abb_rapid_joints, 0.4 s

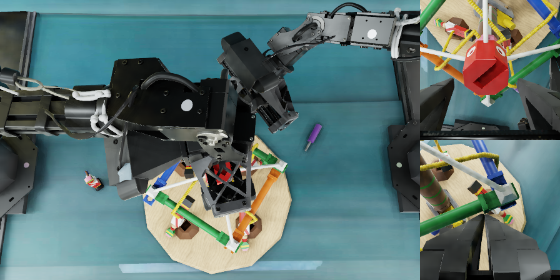R joints -22 3 21 54 50 -87, 48 -16 185, -41 61 -68, 83 55 0, 0. L joints -6 24 -41 0 105 161, -52 -5 275, 0 -3 -100, 98 20 -1, 59. Camera -160 12 775, 28 -1 -96, 0 -100 1
T_ROB_R: MoveAbsJ [-22.5,2.7,20.6,54.5,50.0,-86.8], vmax, fine, tool0;
T_ROB_R: g_MoveTo 0.0;
T_ROB_L: MoveAbsJ [-6.3,24.5,-40.9,-0.1,104.7,160.7], vmax, fine, tool0;
T_ROB_L: g_MoveTo 59.1;

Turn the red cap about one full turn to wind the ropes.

T_ROB_L: MoveAbsJ [-6.1,25.6,-40.9,-0.1,105.0,160.9], vmax, fine, tool0;
T_ROB_L: g_MoveTo 59.9;
